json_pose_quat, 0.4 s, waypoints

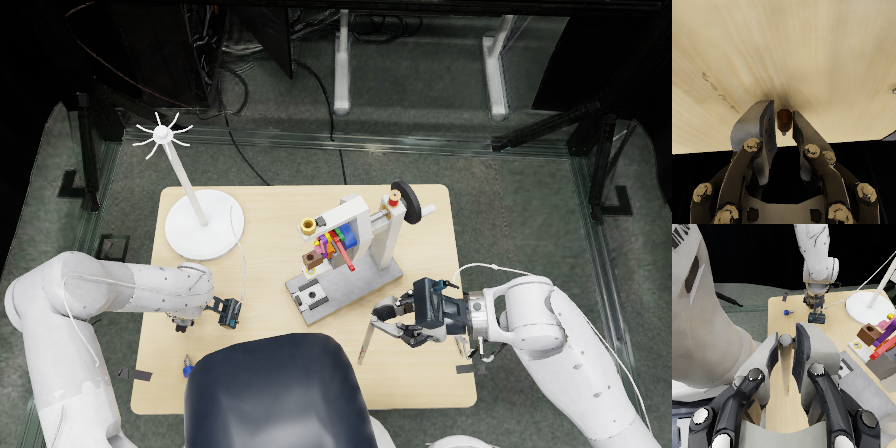R 255 -132 423, 4 97 -24, 100 -5 -5, 12. L 377 289 14, 3 25 -97, -99 16 1, 13. Camera 17 -44 1255, 44 -3 -90, -1 -100 2
{"right": {"position": [0.255, -0.132, 0.423], "rotation": [0.439, -0.579, -0.532, -0.435], "gripper": 0.012}, "left": {"position": [0.377, 0.289, 0.014], "rotation": [0.096, -0.643, 0.755, 0.086], "gripper": 0.013}}

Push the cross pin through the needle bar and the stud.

{"right": {"position": [0.251, -0.140, 0.433], "rotation": [0.422, -0.561, -0.542, -0.462], "gripper": 0.000}, "left": {"position": [0.377, 0.290, 0.021], "gripper": 0.000}}
